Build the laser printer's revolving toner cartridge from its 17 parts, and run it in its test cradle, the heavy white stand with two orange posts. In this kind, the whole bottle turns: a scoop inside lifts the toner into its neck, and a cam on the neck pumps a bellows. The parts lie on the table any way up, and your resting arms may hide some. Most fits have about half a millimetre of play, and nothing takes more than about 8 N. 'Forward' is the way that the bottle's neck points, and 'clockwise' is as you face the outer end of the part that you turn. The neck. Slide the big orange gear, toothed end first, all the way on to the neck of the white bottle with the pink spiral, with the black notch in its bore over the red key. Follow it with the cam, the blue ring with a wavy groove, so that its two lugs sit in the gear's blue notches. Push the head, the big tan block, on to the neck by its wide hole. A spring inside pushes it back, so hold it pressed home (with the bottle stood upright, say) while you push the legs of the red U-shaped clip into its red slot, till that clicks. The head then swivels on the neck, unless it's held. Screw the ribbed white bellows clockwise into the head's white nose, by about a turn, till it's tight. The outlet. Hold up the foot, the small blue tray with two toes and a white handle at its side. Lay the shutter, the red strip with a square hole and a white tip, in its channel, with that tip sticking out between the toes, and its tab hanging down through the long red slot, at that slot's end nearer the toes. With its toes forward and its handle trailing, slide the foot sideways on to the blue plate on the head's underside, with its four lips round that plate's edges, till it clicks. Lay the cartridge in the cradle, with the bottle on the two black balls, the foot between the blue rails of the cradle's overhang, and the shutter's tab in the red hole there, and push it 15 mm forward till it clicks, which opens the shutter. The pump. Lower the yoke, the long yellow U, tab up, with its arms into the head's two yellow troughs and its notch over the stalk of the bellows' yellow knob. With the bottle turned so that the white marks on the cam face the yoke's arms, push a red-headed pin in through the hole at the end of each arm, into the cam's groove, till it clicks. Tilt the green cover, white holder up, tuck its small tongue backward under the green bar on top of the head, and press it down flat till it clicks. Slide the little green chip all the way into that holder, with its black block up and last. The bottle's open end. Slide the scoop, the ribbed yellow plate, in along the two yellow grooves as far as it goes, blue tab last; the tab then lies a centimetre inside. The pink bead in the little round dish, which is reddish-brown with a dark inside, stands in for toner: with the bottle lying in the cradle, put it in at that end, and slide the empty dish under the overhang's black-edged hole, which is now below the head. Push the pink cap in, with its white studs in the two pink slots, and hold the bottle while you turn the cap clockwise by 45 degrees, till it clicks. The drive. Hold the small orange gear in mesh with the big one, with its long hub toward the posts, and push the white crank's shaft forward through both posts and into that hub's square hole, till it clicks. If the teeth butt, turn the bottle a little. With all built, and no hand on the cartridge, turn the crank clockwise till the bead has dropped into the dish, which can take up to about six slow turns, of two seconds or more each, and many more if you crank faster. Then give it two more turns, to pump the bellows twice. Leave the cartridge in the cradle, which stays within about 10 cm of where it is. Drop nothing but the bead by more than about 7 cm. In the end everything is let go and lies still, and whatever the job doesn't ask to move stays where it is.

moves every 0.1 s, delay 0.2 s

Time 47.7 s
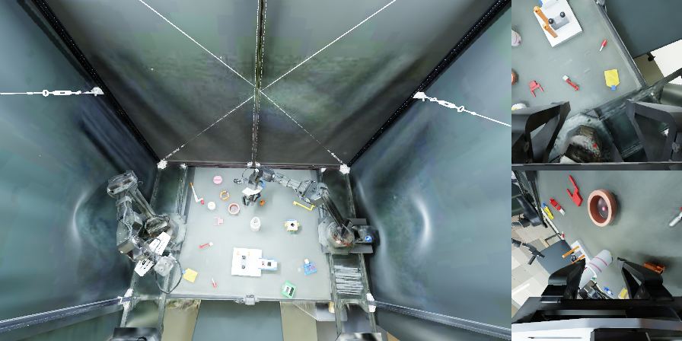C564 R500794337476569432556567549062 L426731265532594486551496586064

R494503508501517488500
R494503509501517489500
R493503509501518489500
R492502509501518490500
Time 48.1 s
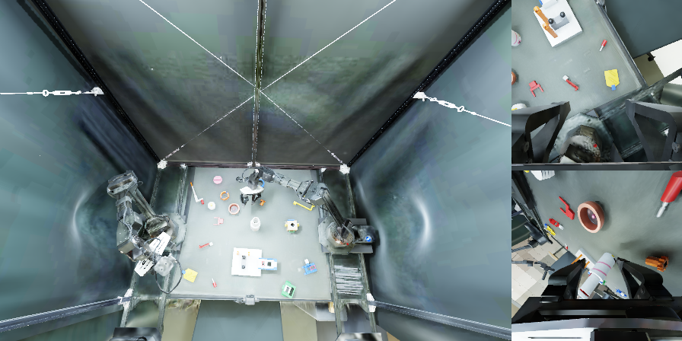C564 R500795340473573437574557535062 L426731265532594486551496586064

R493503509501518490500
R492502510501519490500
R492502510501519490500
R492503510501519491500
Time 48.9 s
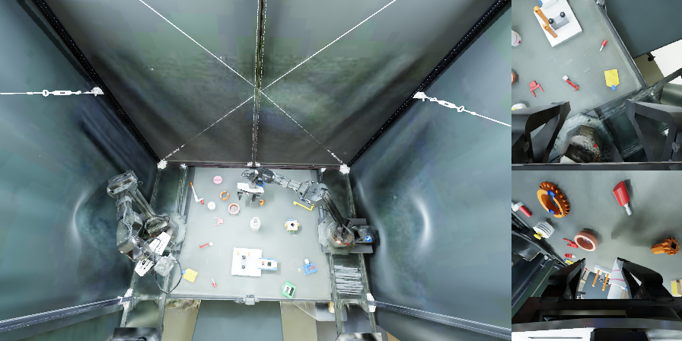C564 R497797345467580451594534492062 L426731265532594486551496586064

R489499512500520494500
R488499514501520494500
R487499513501520495500
R487499513500520495500
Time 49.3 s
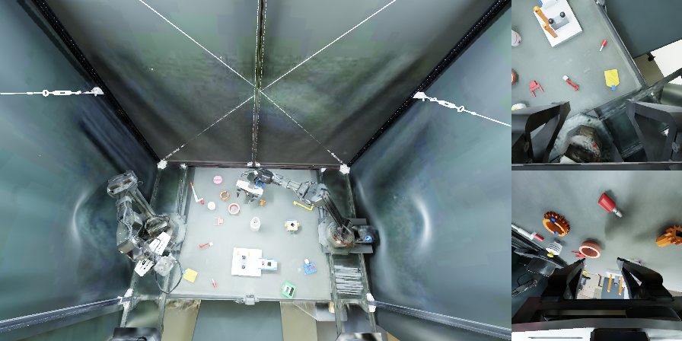C564 R495798347464583457592523467062 L426731265532594486551496586064

R487500513500520496500
R487500513500520496500
R487501514500520496500
R486502514499521496500
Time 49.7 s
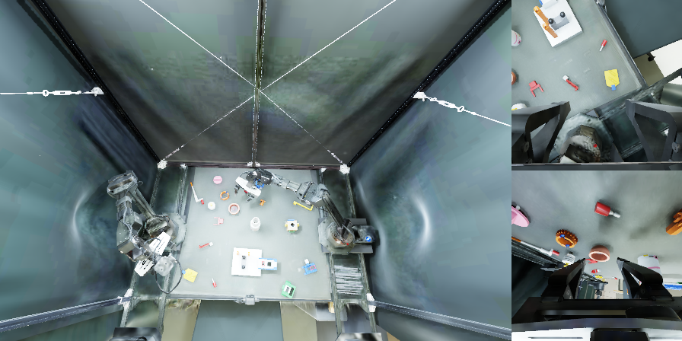C564 R492798350460585465581515444062 L426731265532594486551496586064

R486504513499521496500
R486506512498520497500
R485507512498520497500
R484507513498521497500
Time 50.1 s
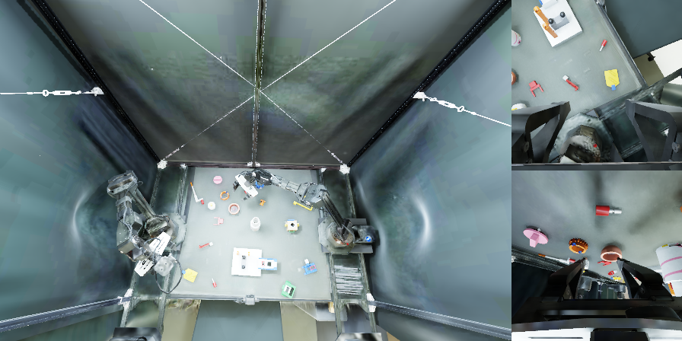C564 R488797353456586474564509423062 L426731265532594486551496586064

R483507512498521498500
R482508512498521499500
R480509511497520499500
R486508509499513499500
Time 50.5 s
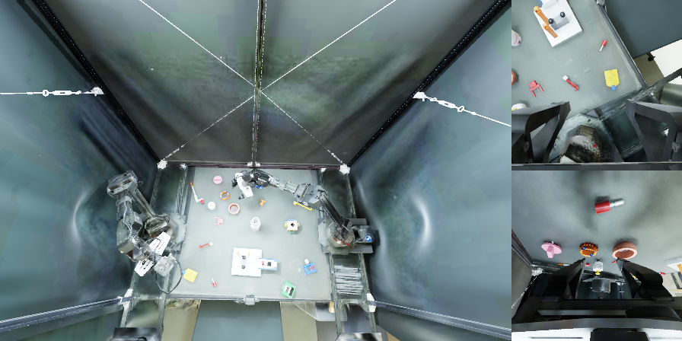C564 R483798355453586482541503409062 L426731265532594486551496586064

R487508506500508500500
R487509504500506500500
R487510504500506500500
R488509503500505500500
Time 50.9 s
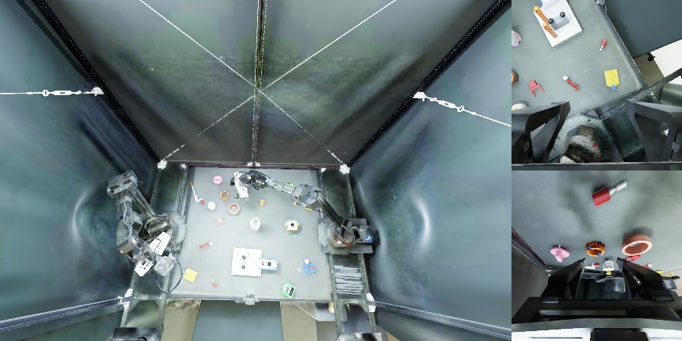C564 R478799357451586487525500403062 L426731265532594486551496586064

R489508503500504500500
R490508503500504499500
R490508503501504499500
R491508502501503500500
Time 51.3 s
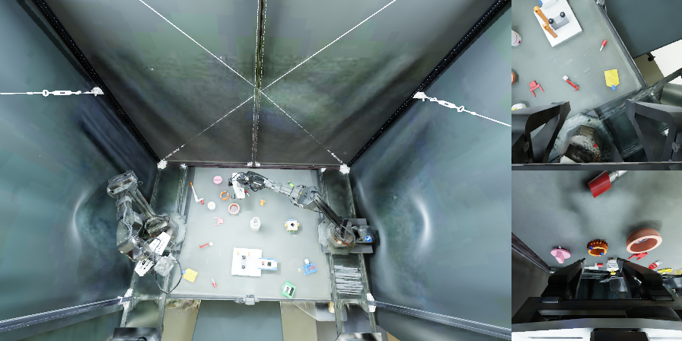C564 R475800357450586488520498402062 L426731265532594486551496586064

R494507502
R497506503
R498505504
R498505504
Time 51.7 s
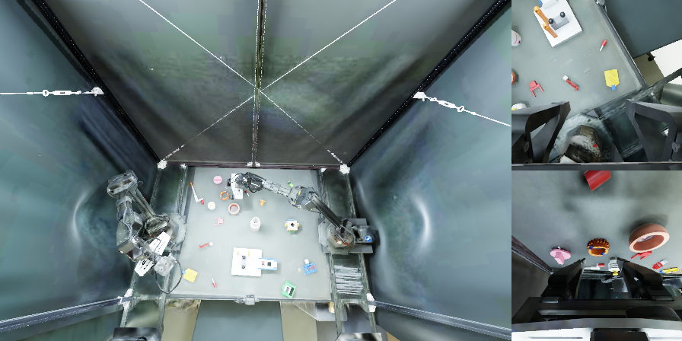C564 R473801356450586490517498401062 L426731265532594486551496586064

R498505503
R498504504
R498504504
R498505503
R498505503
R499505503
R498505503
R498505503
R499505503
R499505503
R498505503
R498505503
R499505503
R499505503
R498505503
R498505503
R499505503
R499505503
R498505503
R498505503
R499505503
R499505504
R498505503
R498505503
R499505503
R499505503
R498505503
R498505503
R499505504
R499505504
R498505503
R499505503
R499505503
R498505503
R498505503
R499505503
R499505504
R498505503
R499505503
R499505504
R498505503
R499505503
R499505504
R498505503
R499505503
R499505504
R498505503
R499505503
R499505504
R498505503
R499505503
R499505504
R498505503
R499505503
R499505503
R499505504
R498505503
R498505503
R499505504
R499505504
R499505503
R499505504
R498505503
R499505504
R499505504
R499505503
R499505503
R498505503
R498505503
R499505503
R499505504
R498505503
R499505503
R499505503
R498505503
R498505503
R499505504
R499505504
R499505503
R499505503
R498505503
R498505503
R499505504
R499505504
R499505503
R499505503
R498505503
R498505503
R499505503
R499505504
R498505503
R499505503
R499505504
R498505503
R499505503
R499505504
R498505503
R499505503
R499505503
R498505503
R498505503
R499505503
R499505504
R499505504
R499505503
R498505503
R498505503
R499505503
R499505504
R498505503
R499505503
R499505504
R499505503
R499505503
R498505503
R498505503
R499505503
R499505504
R499505503
R499505503
R499505503
R499505503
R499505503
R499503503
R499503502
hold
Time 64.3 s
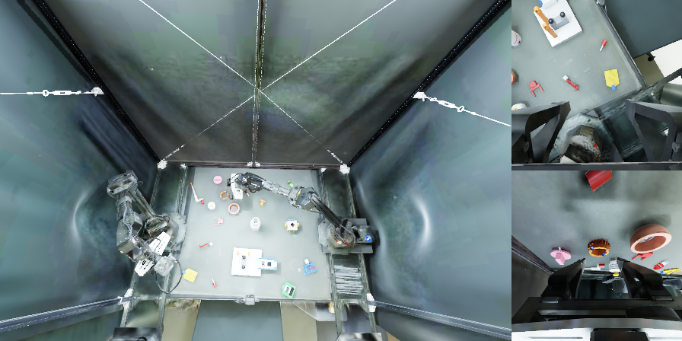C564 R472802357450586490517498401062 L426731265532594486551496586064

hold
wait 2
R495508500
R491514499
R492514499
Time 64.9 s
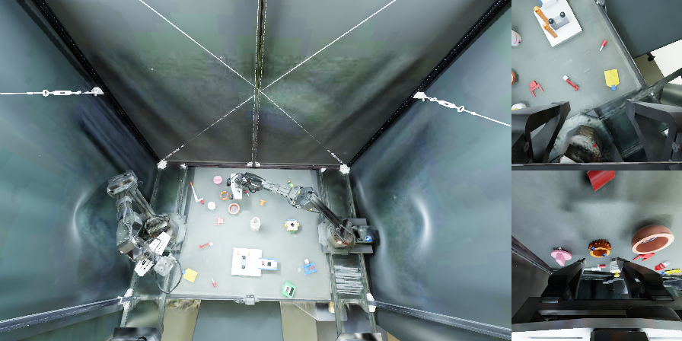C564 R472802357450586491516499401062 L426731265532594486551496586064

R492511496
R493510496
R493508497
R496505498
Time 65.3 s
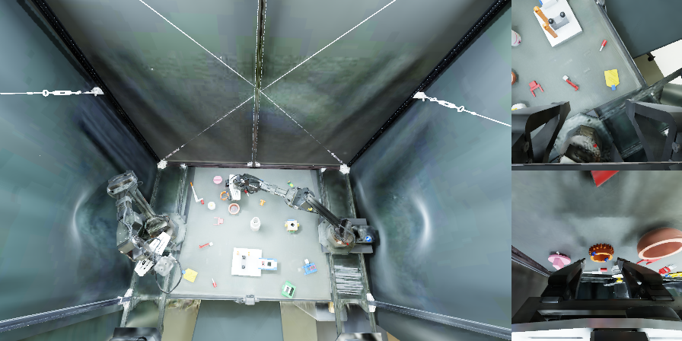C564 R469807357450586491516499401062 L426731265532594486551496586064

R496504498
R496506499
R495506498
R496506497
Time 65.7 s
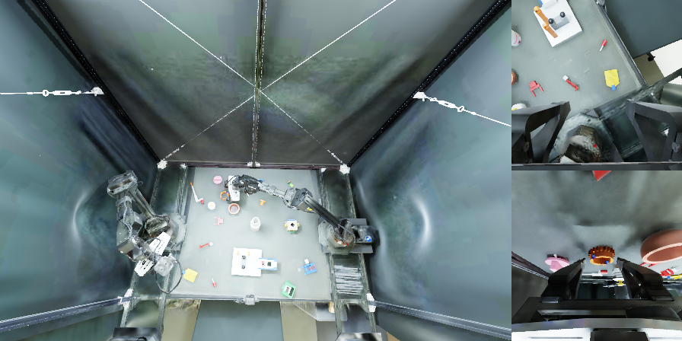C564 R468810357450586491516499401062 L426731265532594486551496586064

R497504498
R498502498
hold
R500499498
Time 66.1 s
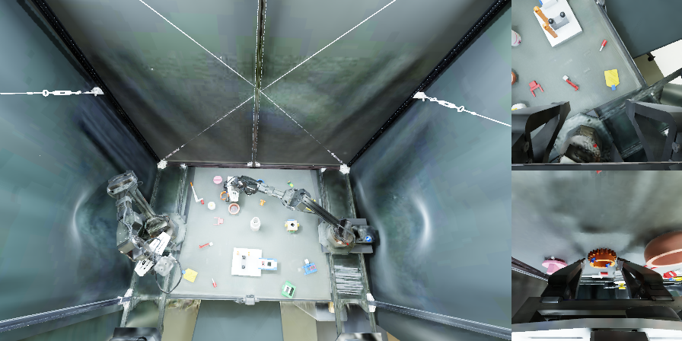C564 R466812357450586491516499401062 L426731265532594486551496586064

R500499498
R500500498
R500500498
R500499498
R500499498
R500500498
R500500498
R500499498
R500499498
R500500498
R500500498
R500499498
R500499498
R500500498
R500500498
R500499498
R500499498
R500500498
R500500498
R500499498
R500499498
R500500498
R500500498500500500476
R500499498500500500476
R500500498499500500486
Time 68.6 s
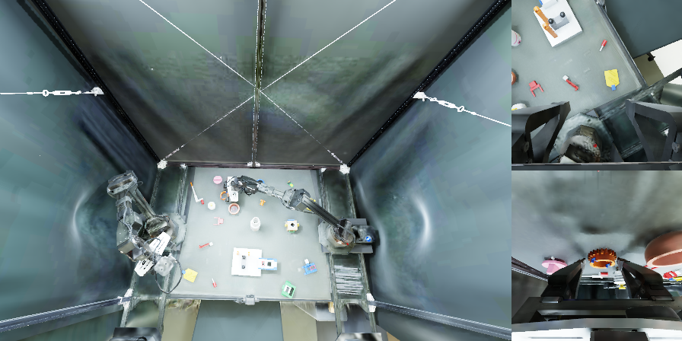C564 R466812357449586491516499401058 L426731265532594486551496586064

R501500498499499500490
R501500498500499500490
R501500499500500499490
R501501498
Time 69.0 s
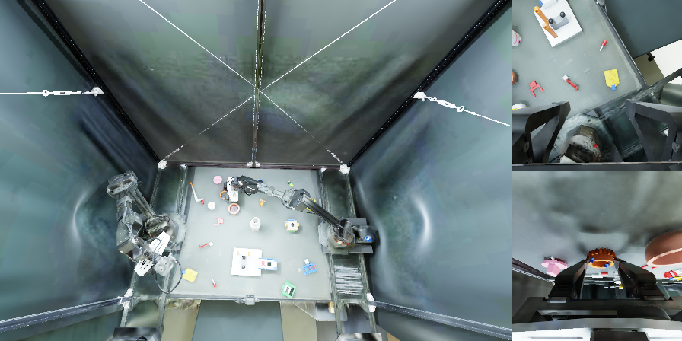C564 R466812357449586491515499401049 L426731265532594486551496586064

R501500498
R500499498
R500499498
R500499498
